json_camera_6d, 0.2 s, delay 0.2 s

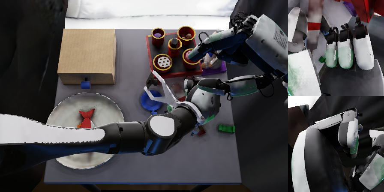R 98 -45 493, -91 39 -14, 34 90 28, 35, tips 37 100 74, 38 40 81, 11 74 12, 24 73 -4, 37 72 -19. L 100 7 755, -7 30 95, 91 -38 19, 23, tips 50 -98 59, 49 -50 63, 29 -76 1, 46 -71 -7, 57 -73 -27. Camera 702, 0 -41 -91
{"right": {"position": [0.098, -0.045, 0.493], "rotation": [-0.231, -0.208, 0.950, 0.342, 0.897, 0.279], "gripper": 0.035, "thumb": [0.037, 0.100, 0.074], "index": [0.038, 0.040, 0.081], "middle": [0.011, 0.074, 0.012], "ring": [0.024, 0.073, -0.004], "little": [0.037, 0.072, -0.019]}, "left": {"position": [0.100, 0.007, 0.755], "rotation": [-0.419, -0.875, 0.244, 0.905, -0.381, 0.188], "gripper": 0.023, "thumb": [0.050, -0.098, 0.059], "index": [0.049, -0.050, 0.063], "middle": [0.029, -0.076, 0.001], "ring": [0.046, -0.071, -0.007], "little": [0.057, -0.073, -0.027]}}

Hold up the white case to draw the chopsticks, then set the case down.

{"right": {"position": [0.098, -0.045, 0.493], "rotation": [-0.232, -0.208, 0.950, 0.341, 0.897, 0.280], "gripper": 0.031, "thumb": [0.036, 0.100, 0.074], "index": [0.038, 0.039, 0.081], "middle": [0.011, 0.074, 0.012], "ring": [0.024, 0.073, -0.004], "little": [0.037, 0.072, -0.019]}, "left": {"position": [0.088, 0.007, 0.714], "rotation": [-0.406, -0.800, 0.441, 0.910, -0.397, 0.119], "gripper": 0.005, "thumb": [0.050, -0.098, 0.059], "index": [0.049, -0.050, 0.063], "middle": [0.029, -0.076, 0.001], "ring": [0.046, -0.071, -0.007], "little": [0.057, -0.073, -0.027]}}
